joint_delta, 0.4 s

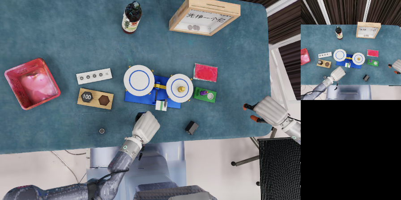R joints 55 -60 -53 -76 -88 91 16, 325 -375 151, -18 19 -97, 72 69 0, 36, tips -14 94 125, -27 130 139, -29 76 89, -43 78 74, -58 79 61. L joints -35 -86 -13 -120 47 46 88, 284 72 79, -10 -7 -99, 60 -80 0, 18, tips 4 97 116, 25 115 141, 23 80 76, 40 82 68, 57 81 60. Camera 350 246 894, 5 -25 -97, -3 -97 25

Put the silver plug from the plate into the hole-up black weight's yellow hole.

R500500500500500500500503t500501499i500500500 L506488506511510502500482
